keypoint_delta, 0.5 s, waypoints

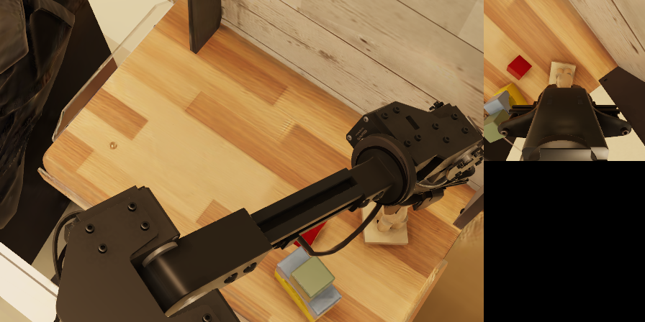R 147 680 202, 0 100 0, 98 0 19, 19. Camera 767, 0 94 33, 100 0 0

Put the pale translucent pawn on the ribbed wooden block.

R501485501476500495524499504
